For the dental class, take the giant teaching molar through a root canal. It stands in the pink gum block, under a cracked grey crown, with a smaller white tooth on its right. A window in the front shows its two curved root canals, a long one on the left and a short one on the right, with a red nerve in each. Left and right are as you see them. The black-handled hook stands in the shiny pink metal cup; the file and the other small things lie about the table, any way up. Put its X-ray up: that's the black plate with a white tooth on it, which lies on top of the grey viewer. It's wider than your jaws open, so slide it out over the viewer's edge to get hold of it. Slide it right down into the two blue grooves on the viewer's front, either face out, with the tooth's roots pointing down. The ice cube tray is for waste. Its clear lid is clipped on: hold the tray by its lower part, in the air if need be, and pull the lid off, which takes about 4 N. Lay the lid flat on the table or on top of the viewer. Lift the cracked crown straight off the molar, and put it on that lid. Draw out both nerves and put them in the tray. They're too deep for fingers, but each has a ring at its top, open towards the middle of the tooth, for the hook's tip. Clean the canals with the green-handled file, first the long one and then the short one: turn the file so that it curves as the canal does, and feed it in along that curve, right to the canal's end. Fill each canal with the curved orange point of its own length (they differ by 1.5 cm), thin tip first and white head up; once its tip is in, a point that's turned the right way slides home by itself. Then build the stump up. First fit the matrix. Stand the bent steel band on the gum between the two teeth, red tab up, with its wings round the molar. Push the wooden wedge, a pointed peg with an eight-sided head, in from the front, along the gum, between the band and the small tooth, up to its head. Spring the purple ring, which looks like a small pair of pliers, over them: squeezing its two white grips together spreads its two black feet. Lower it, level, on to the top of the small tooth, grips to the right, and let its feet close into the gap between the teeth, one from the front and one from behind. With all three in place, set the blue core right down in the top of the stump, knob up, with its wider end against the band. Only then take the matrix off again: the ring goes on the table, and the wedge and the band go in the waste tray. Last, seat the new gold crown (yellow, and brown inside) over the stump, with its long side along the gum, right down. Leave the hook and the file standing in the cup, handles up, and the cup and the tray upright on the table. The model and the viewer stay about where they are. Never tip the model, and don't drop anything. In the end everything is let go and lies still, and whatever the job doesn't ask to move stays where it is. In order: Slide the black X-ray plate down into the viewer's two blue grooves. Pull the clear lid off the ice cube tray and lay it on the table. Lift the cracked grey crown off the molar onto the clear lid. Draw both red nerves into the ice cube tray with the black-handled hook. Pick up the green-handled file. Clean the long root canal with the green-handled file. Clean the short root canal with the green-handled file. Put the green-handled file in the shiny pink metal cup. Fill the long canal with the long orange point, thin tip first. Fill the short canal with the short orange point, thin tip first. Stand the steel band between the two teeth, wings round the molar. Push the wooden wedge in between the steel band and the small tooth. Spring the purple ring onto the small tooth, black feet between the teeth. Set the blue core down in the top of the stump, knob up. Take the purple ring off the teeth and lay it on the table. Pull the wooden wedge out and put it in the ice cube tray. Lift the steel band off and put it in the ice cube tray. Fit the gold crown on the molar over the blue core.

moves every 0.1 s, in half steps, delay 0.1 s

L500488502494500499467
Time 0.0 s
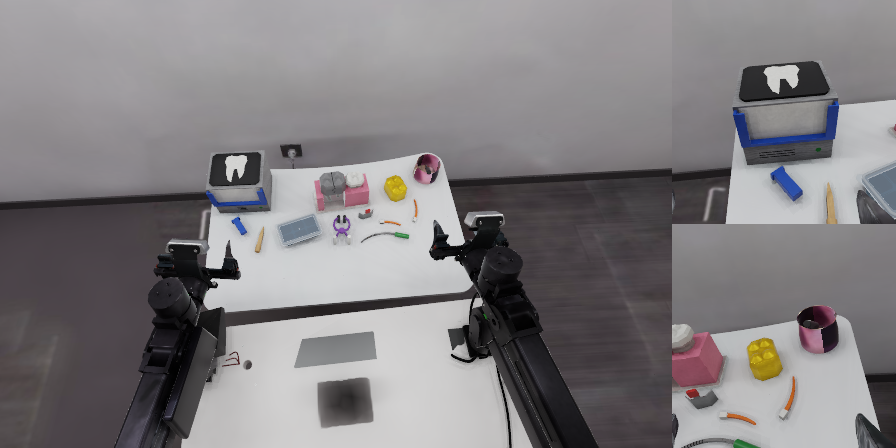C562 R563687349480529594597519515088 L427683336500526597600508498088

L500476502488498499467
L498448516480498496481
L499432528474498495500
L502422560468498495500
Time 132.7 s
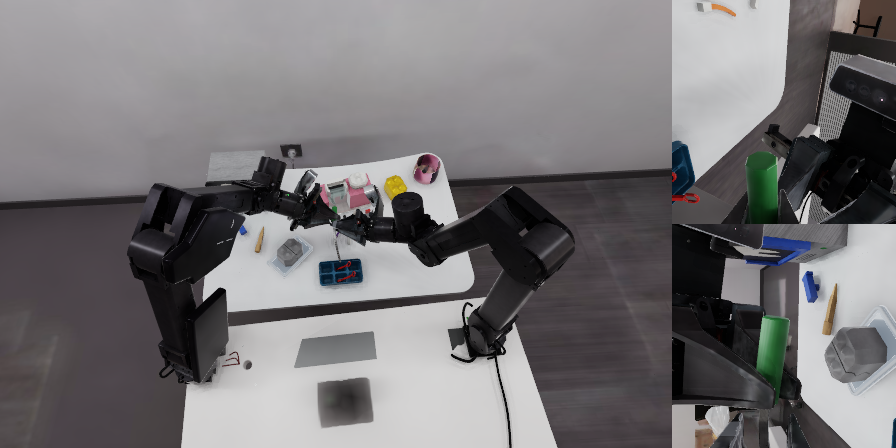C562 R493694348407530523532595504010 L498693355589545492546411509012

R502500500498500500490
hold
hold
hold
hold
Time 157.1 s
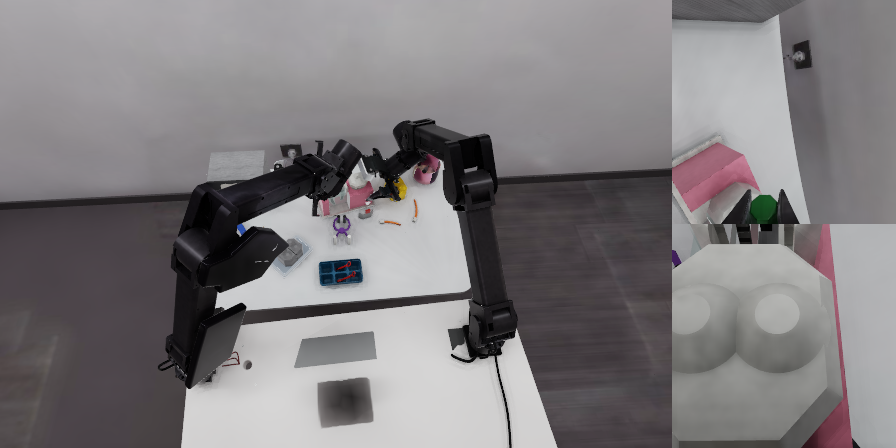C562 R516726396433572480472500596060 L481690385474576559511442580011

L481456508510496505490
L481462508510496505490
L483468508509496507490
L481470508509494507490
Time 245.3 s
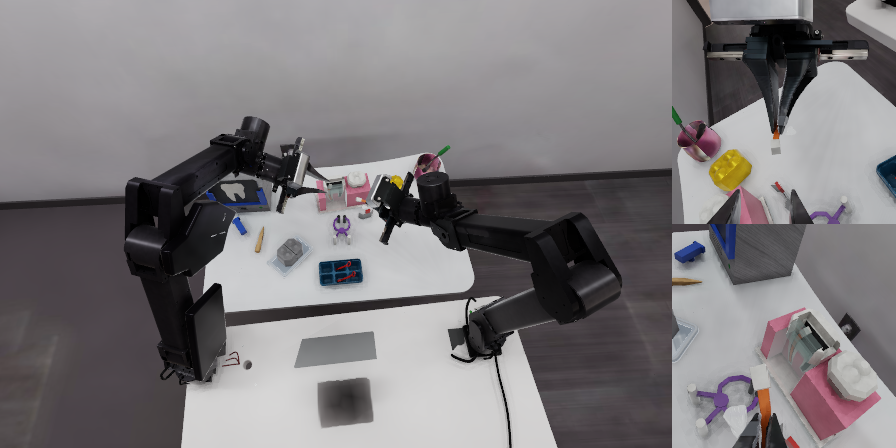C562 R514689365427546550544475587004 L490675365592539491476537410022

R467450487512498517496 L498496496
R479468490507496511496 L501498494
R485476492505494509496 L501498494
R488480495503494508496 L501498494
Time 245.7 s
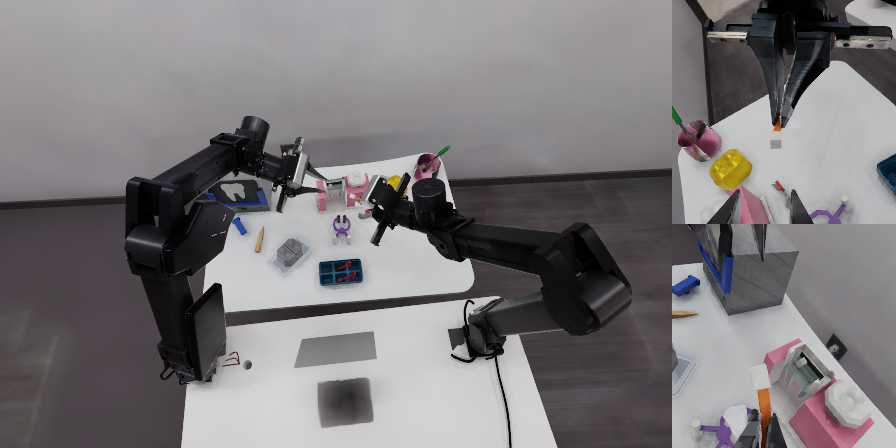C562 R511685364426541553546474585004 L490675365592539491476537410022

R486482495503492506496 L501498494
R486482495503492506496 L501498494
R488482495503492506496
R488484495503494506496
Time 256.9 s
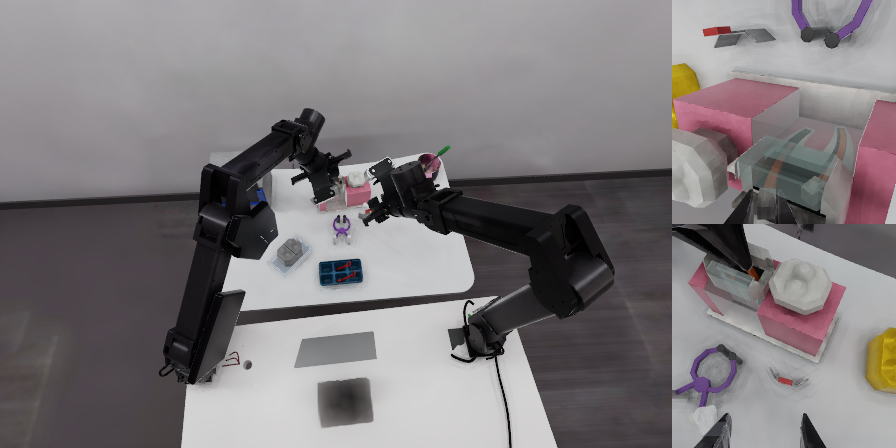C562 R521702369467579552586503550034 L495709392547588508413547486016

R502570502481544486500 L494498495
R504544502489532491500 L487480493
R502530500493522493500 L477464490498502504500
R504512502496510496500 L471438487496500502500
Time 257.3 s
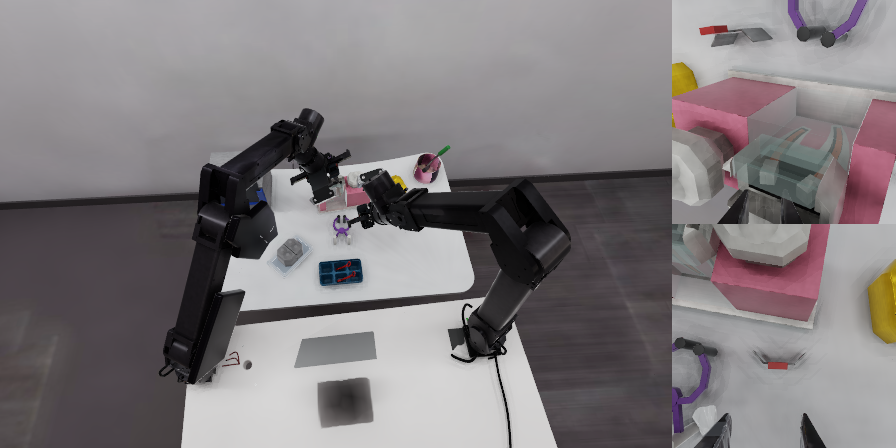C562 R520712369482585549595501533034 L493707391546589507413546485014

R506504503 L471420491498498498500
R506500501 L478430496489482487500
R506502501 L484448498482468480500
R506502501 L477460494469452473500
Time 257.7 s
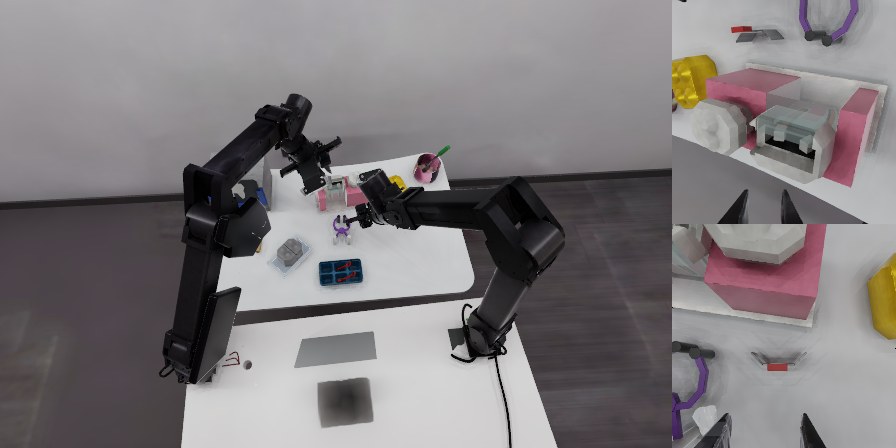C562 R520712369483586548595501532034 L488696391550586507418550474014

R506502501 L469454489463442466500
R506500501 L461450488460436462500
R504500500 L455452485458434462500
L454456481458434462500
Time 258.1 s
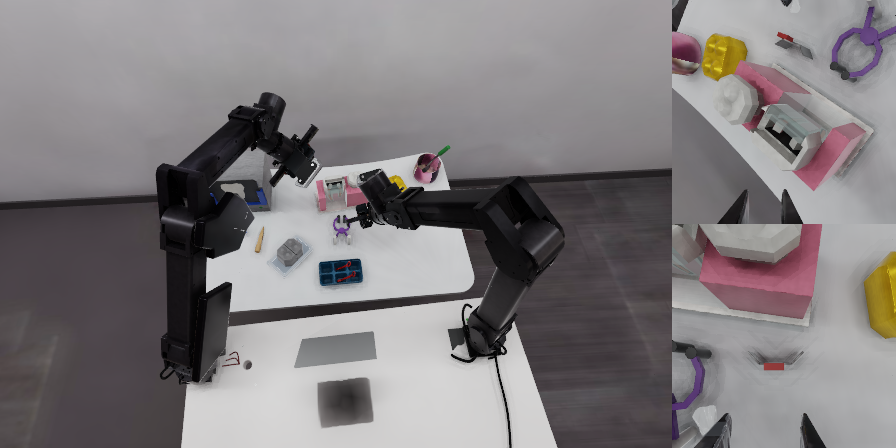C562 R520712369484586549595500531034 L480689387565576508447552433014

L452458481455432463500
L451456483456432461500
L451456485456432461500
L451456487457434464500
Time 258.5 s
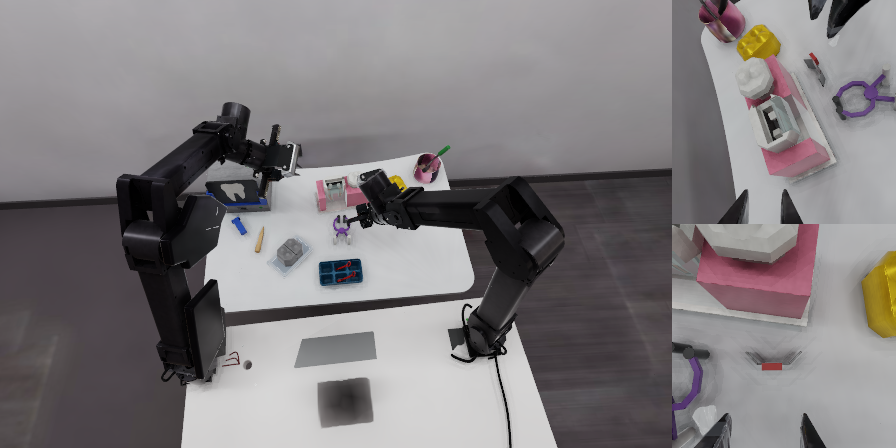C562 R521712369484586549595500531034 L470683381574564519494535407014

L453456487459434464500
L461462488463444468500
L469466493469452473500
L481478494478468482500
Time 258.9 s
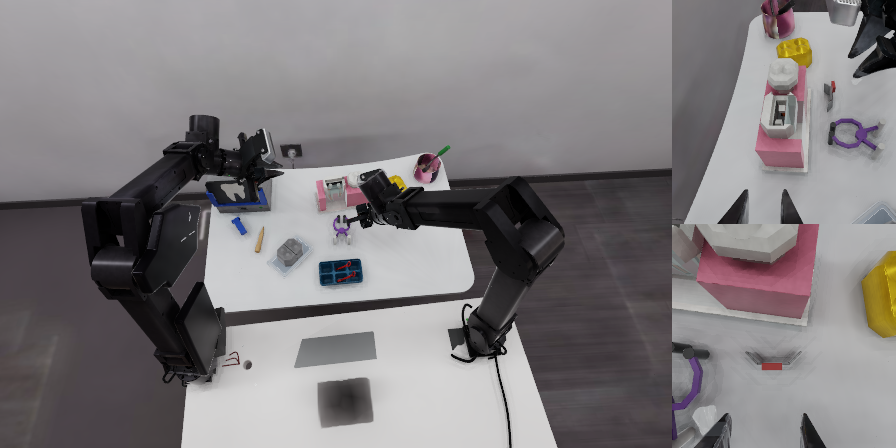C562 R520712369484586549595500531034 L463677378576556533534509406014

L488486495487480489500
L494492497494490495500
L498494500
L500496502
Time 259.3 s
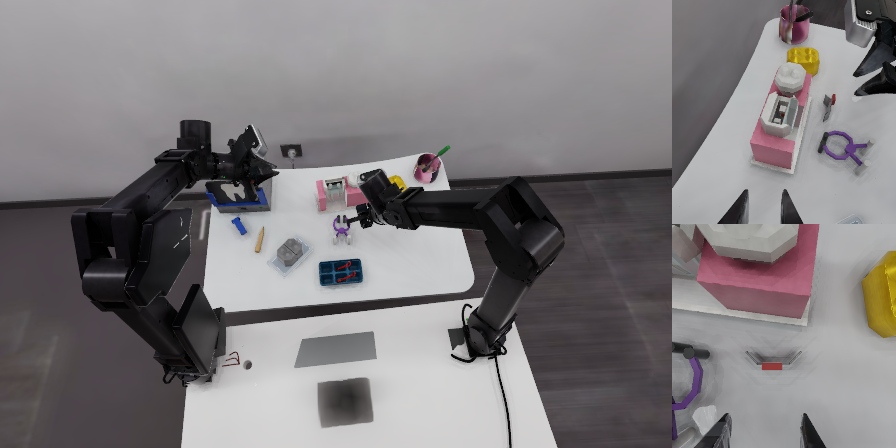C562 R520712369484586549595500531034 L462675377575555536542501409014

L500496504
L500496504
L500496504
L498496502
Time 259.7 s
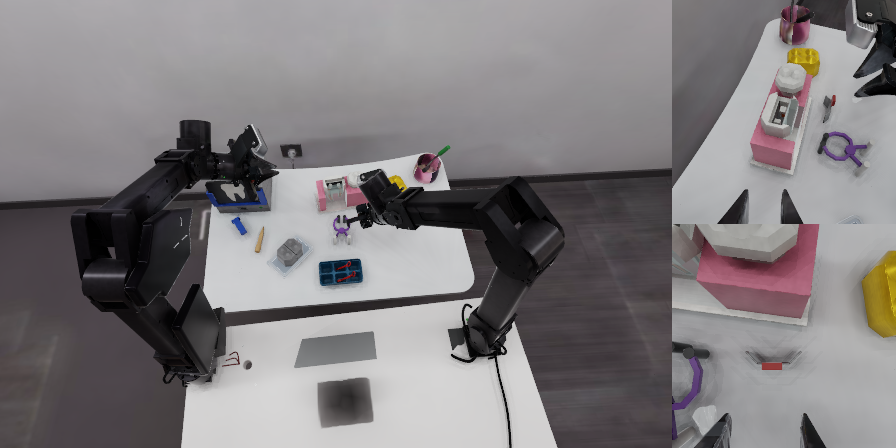C562 R521712369484586549595500531034 L462675377575555536543501410014

hold
hold
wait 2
R497510512502500502500
R492518523504500504500
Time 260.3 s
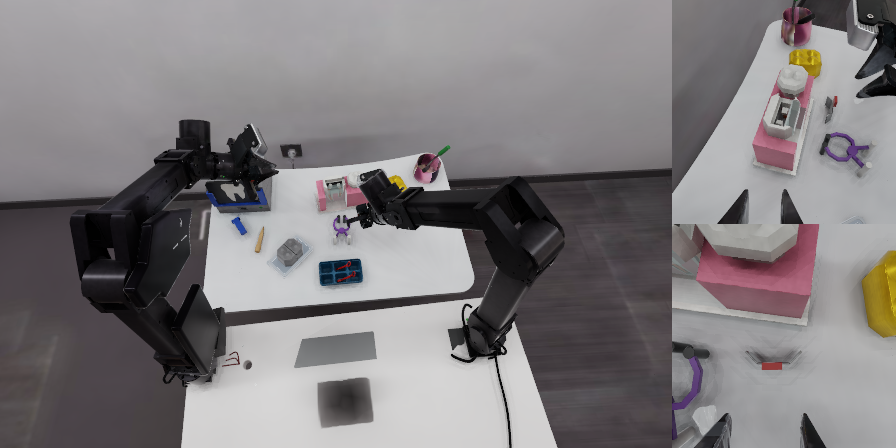C562 R520713369484586549595500531034 L462675377575555536543502410014

R489534531
R484540535
R487534529
R490524523502498502500
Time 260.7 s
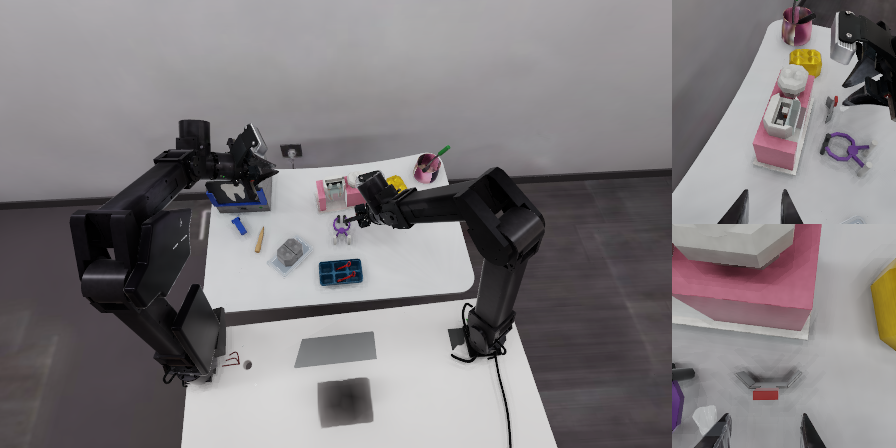C562 R520721374484586549595500530034 L461675377575555537543502410014

R490518519
R490516515
R493508507
R496500504500498500500
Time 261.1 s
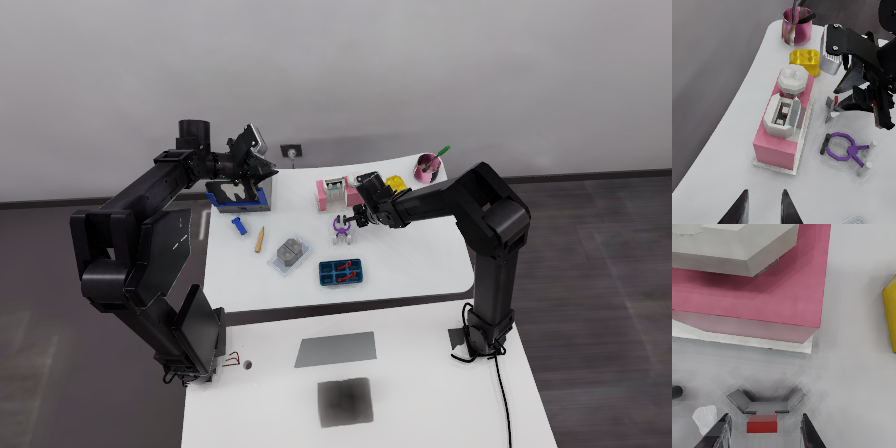C562 R519724376485586549595500530034 L461675377575555537543502410014

R498498504500498500465
R498500502500498500465
R498500502500498500479
R498500502500498500487
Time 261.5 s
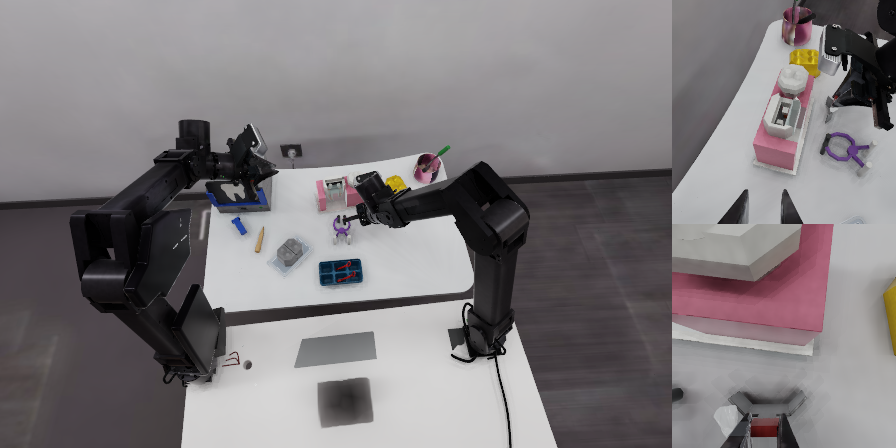C562 R519724376485586549595500530013 L461675377575555537543502410014

R498500502500498500487
R498500502500498500487
hold
hold
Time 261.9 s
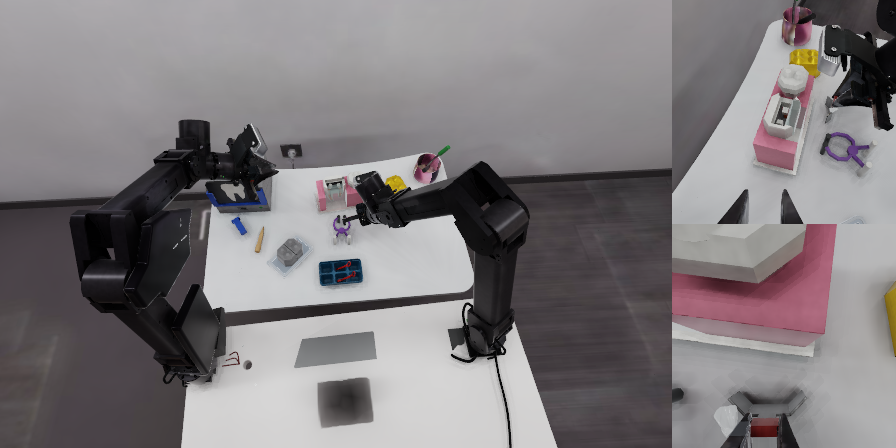C562 R518724376484586549595500531013 L461675377575555537543502410014

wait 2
R500484498
R502470496
R500452496498498500490
R498444498
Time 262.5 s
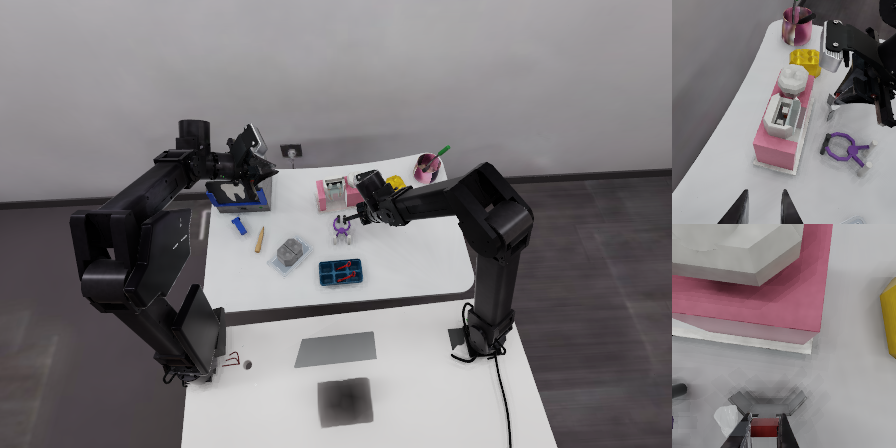C562 R519720376484586548595500531013 L461675377575555537543502410014

R501446494498490500490
R501450492498482498490
R501446490498466498490
R499440488500452498490
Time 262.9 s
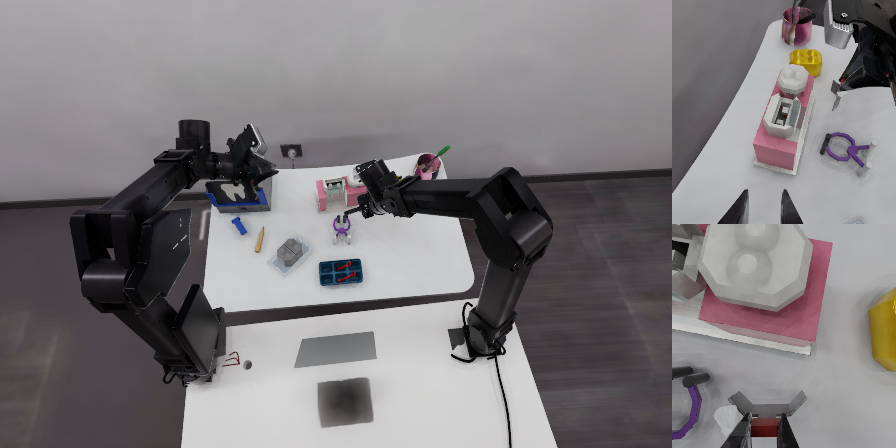C562 R519710375480587545591500541013 L461675377575555537543502410014

R497432486500436498490
R495428485498424498490
R489432493498416498490
R482440498500412498490
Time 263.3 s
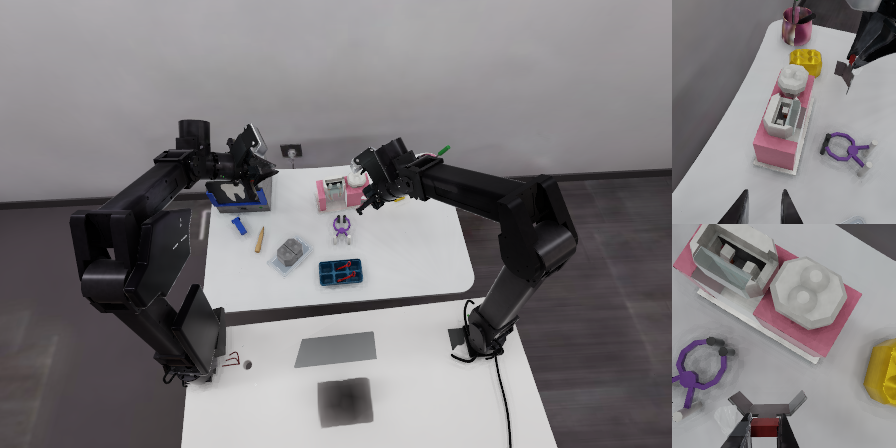C562 R518696376463587532566501575013 L461675377575555537543502410014

R469462511500412498490
R464480522498412498490
R458496534498416498490
R456506538498422498490
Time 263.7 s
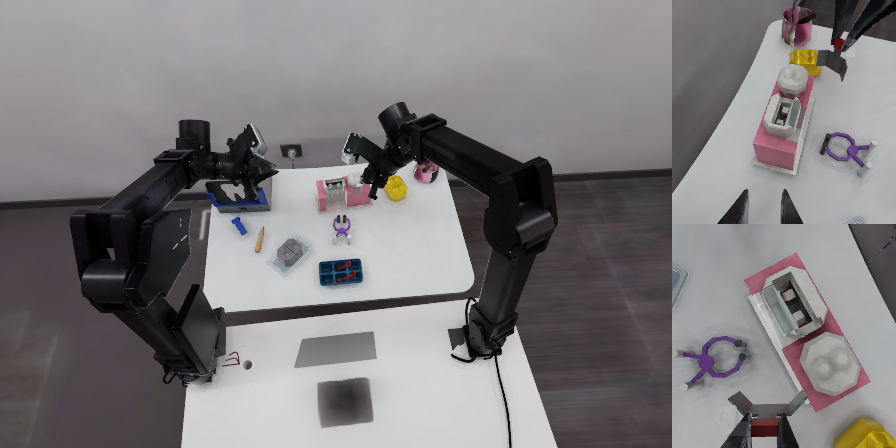C562 R511691384452587510519500598013 L461675377575555537543502410014

R459514532498436498490
R465516525496448500490
R474510519498466500490
R480506516498480502490
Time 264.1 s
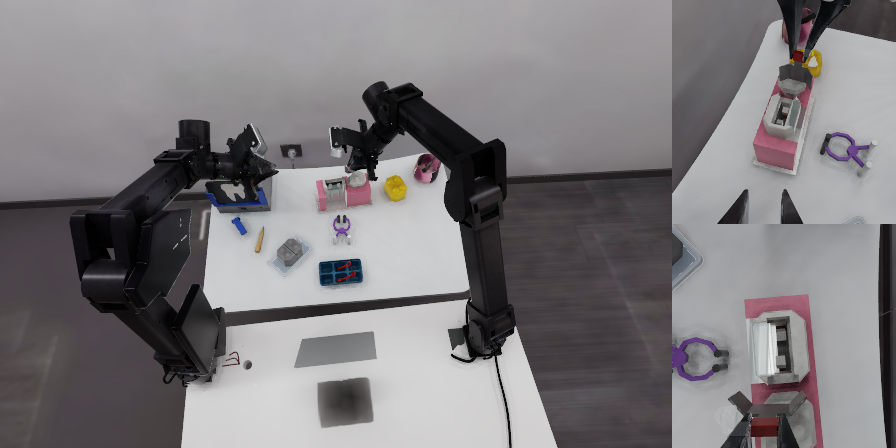C562 R504694393453588494487499599013 L461675377575555537543502410014

R489498505498492502490
R492496495
R495496491
R495496491
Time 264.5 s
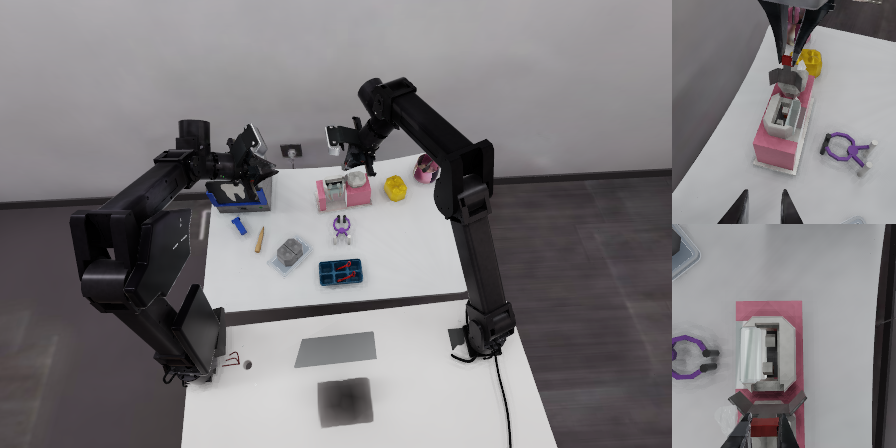C562 R503694395453588493484499599013 L461675377575555537543502410014

R495496491
R495496491
R497496492
R496498496
hold
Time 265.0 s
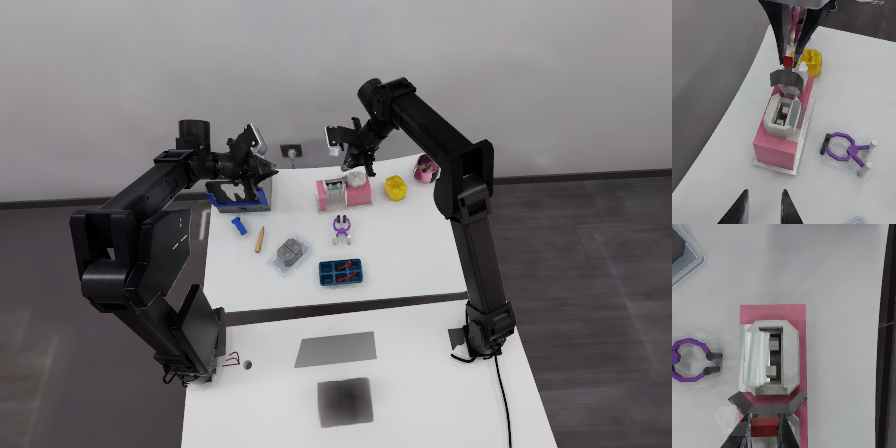C562 R503694394453588492483500599013 L461675377575555537543502410014

hold
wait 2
R502504502502500500490
R504510504504498500490
R504514504
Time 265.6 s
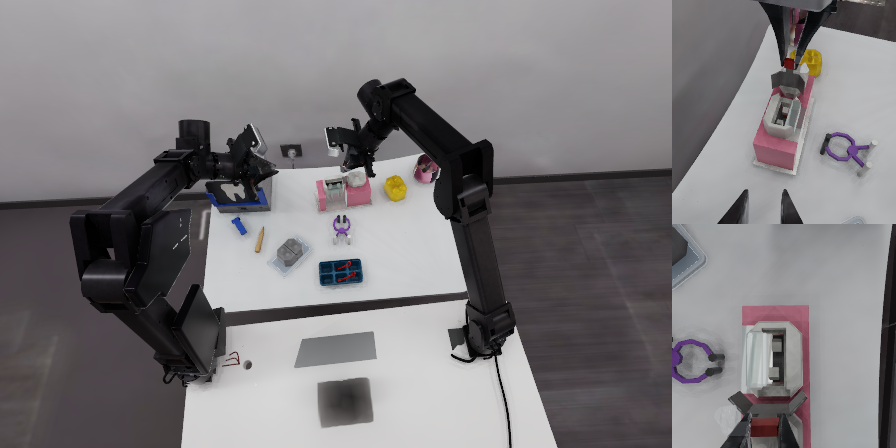C562 R503696394453588491483501598013 L461675377575555537543502410014

R504510504
R504502504
R503496506
R503496506
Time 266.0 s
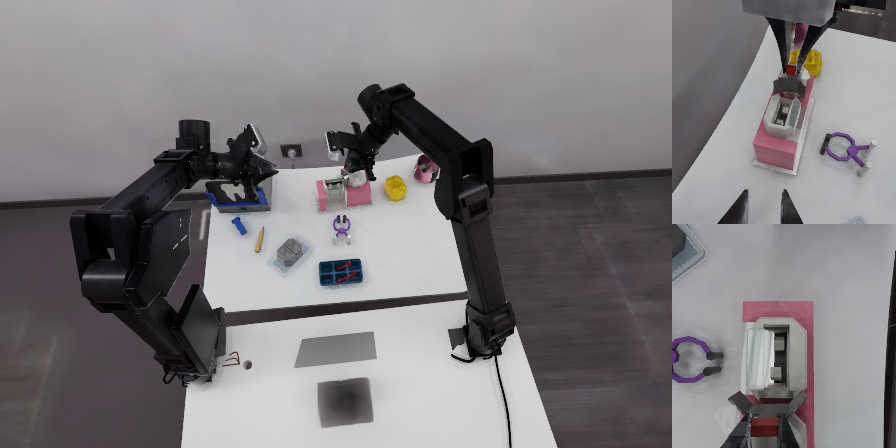C562 R503697393453588491482500598013 L461675377575555537543502410014

R503496506
R502496504
R502496504
R502496504
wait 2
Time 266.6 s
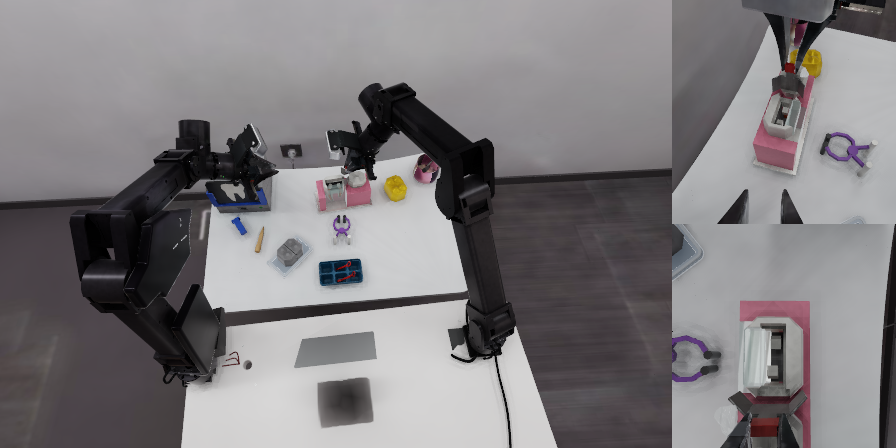C562 R503697394452588492482499598013 L461675377575555537543502410014

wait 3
R502500502
R502504502498502498490
R500506502
R502512500
R502520496494500497490
R502524496494500497490
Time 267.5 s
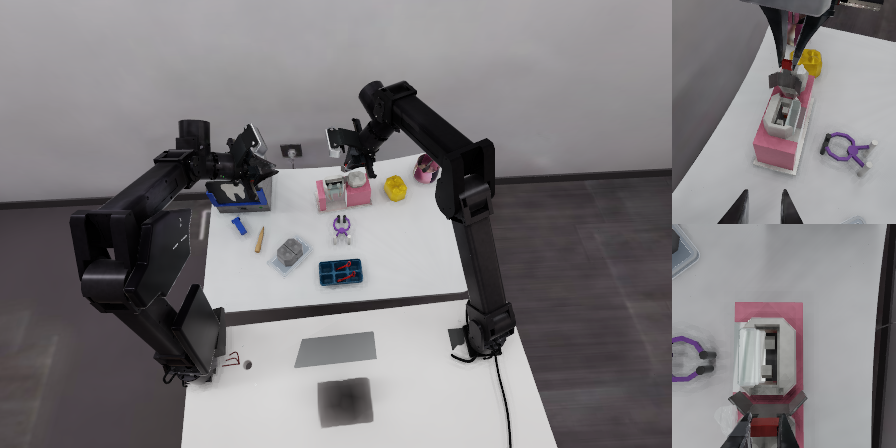C562 R503696395452587493482498598013 L461675377575555537543502410014

R502524496494500497490
R502520498494502497490
R500520498494502497490
R500516496
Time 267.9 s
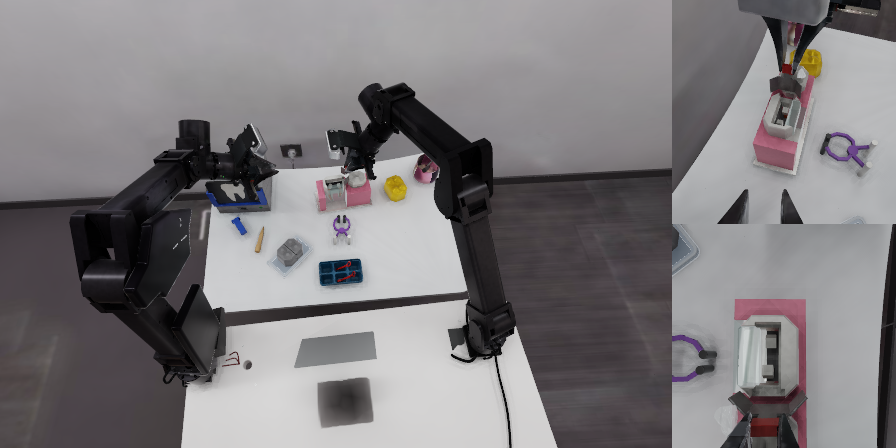C562 R503698395453588492482499598013 L461675377575555537543502410014

R502512496
R502512496
R502512496
R502512498
R500508498
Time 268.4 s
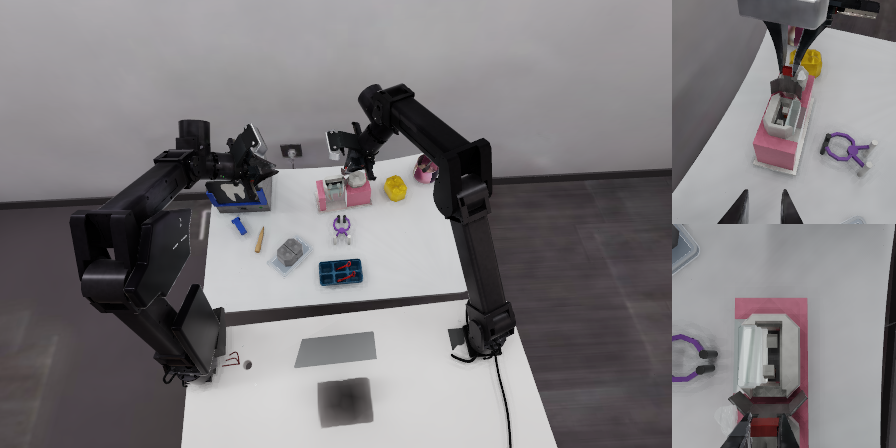C562 R503699395453588491482500598013 L461675377575555537543502410014

R500506498
hold
hold
R498508500504498500490 L496508498498494502500
R496516502506498503490 L492516495496486504500
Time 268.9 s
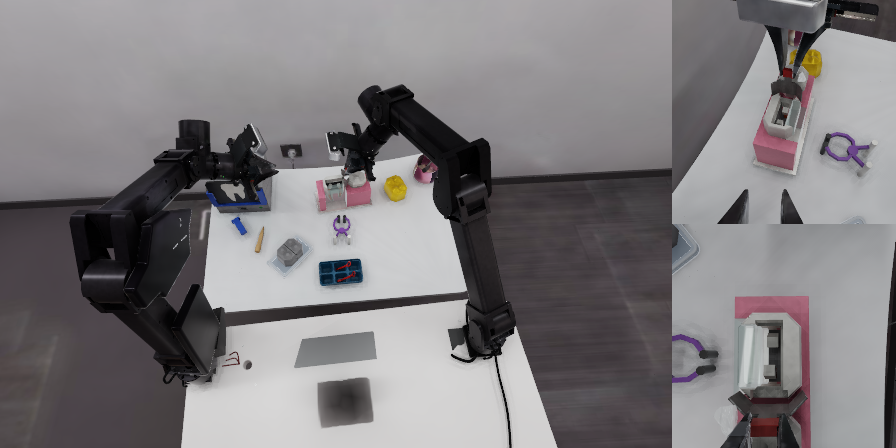C562 R503701394453588491483501599013 L461676376575556537543501410014

R496516504506498503490 L485528488493476507500
R496510504506500503490 L480538484491470509500
R496506502 L473554471485460511500
R496504502 L467566465483452512500
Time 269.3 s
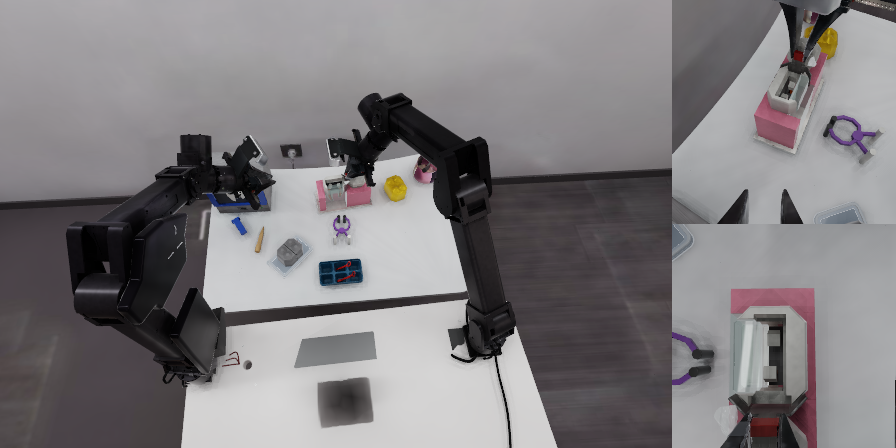C562 R503705394453588492483500599014 L458683371564563545559498419014

R496502502 L460578454478442514521
R498500502 L453586449474436517521
R498500502502498498516 L449594445472434517512
R498500500502498498516 L449596443472432519500
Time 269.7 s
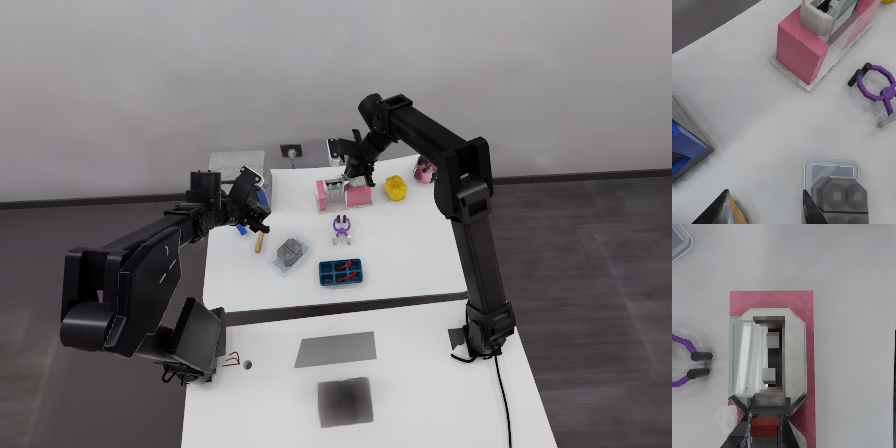C562 R503705394452587492483500599015 L451700359538577551584495446034

R500498500502498498513 L453588447476438518500
R502498498 L456576453480442516500
R508488499 L465562464485454513500
R512480497 L473552469485462511500
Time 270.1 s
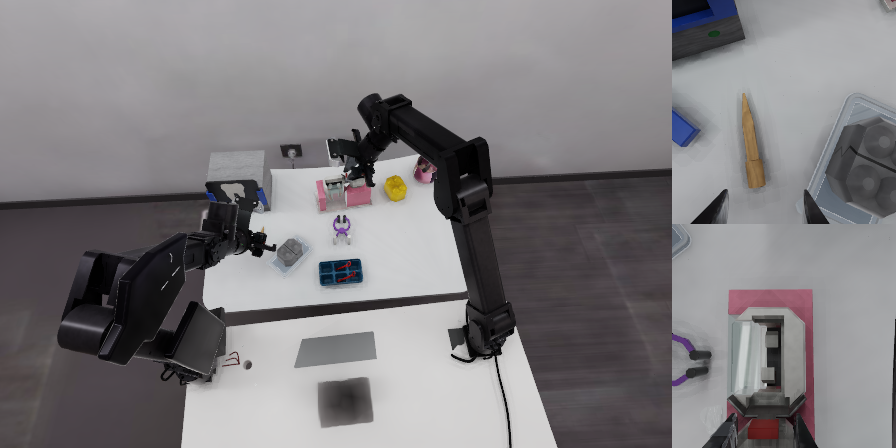C562 R503705394453588492483500599028 L444715349512588547597499477035

R520456498500498502500 L482534480491474507500
R524436500500498504500 L485524484493482505500
R528424505502500518500 L492510495498492502500
R529420507505502533500 L496504500
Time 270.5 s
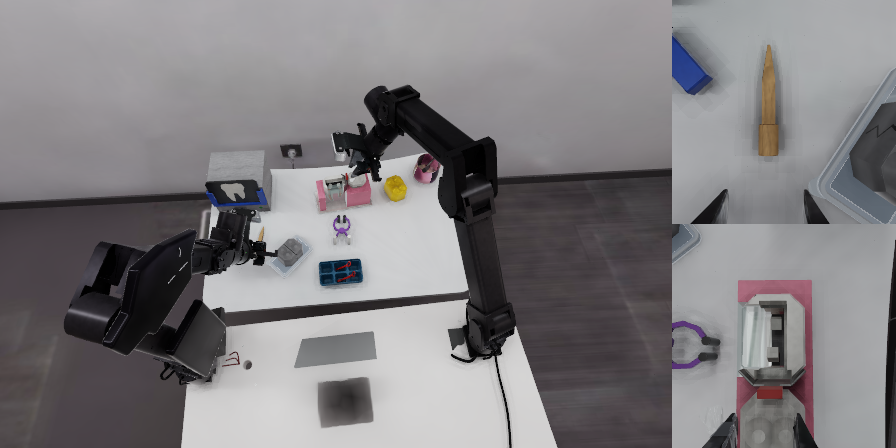C562 R508696394451587492483500599028 L442720346504590543599501488035

R557434498505508551500
R584450488504510563500
R596462482501512566500
R593466477500512564500
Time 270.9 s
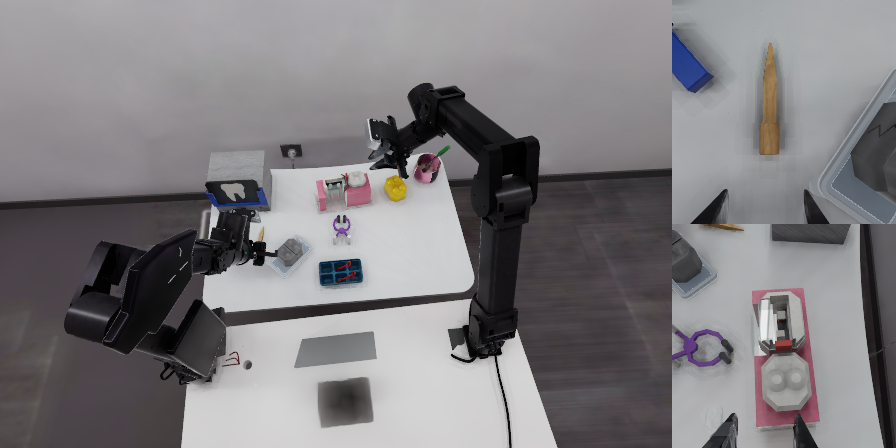C562 R524689392424565497494498600028 L442720346505590543599501488035

R571468477498508556500
R558470480497508548500
R538476486499506534500
R525482492500504522500
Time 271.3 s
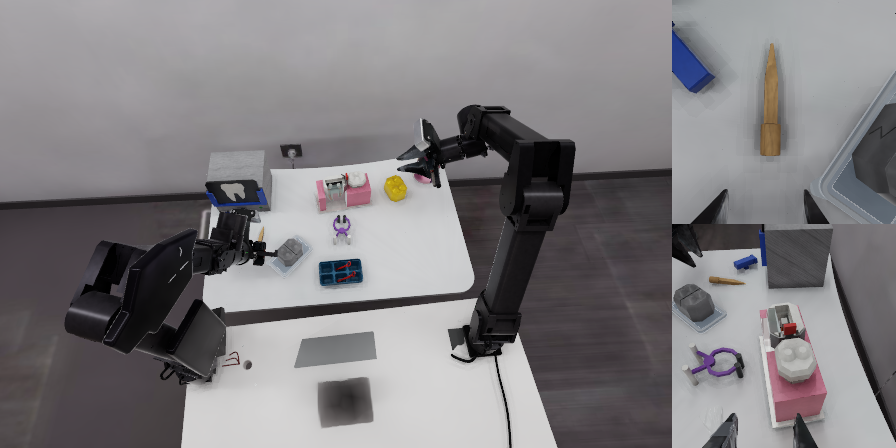C562 R536686389409541502503501600028 L442720346504590543599501489035

R506486497503500512500
R500490498501500506500
R496494498
R498494498
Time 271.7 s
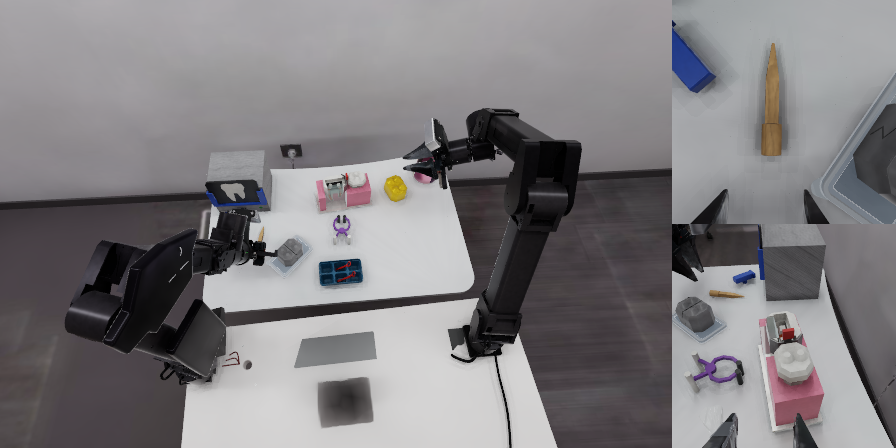C562 R538684389408538503503499600028 L442720346504590543599501489035

R498494498
R498494498
R498494500
R498496500
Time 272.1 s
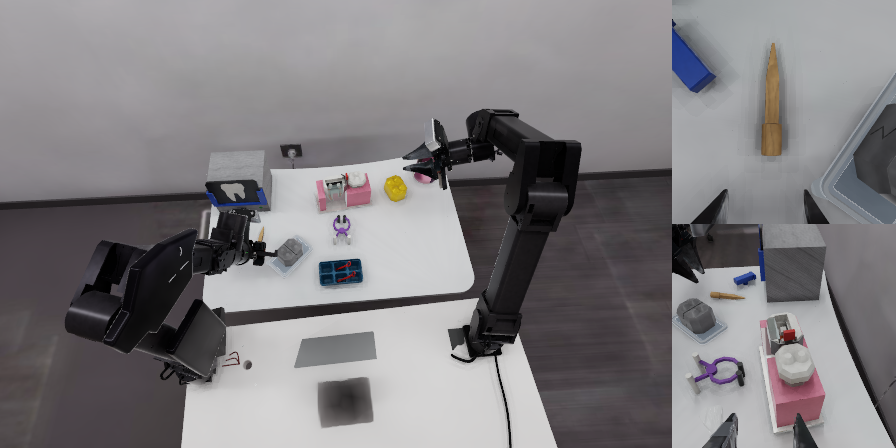C562 R537684389407537503503499600028 L442720346504590543599501489035

hold
hold
hold
L503510512502502500500
L504520524504502498500
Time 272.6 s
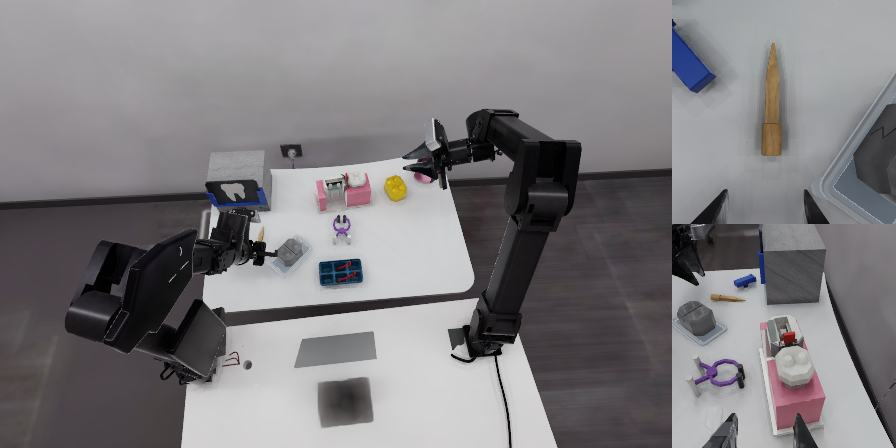C562 R537684389407537503503499600028 L442721346504590543599501489035

L505534533
L509542535
L508538525
L506528519502502498500
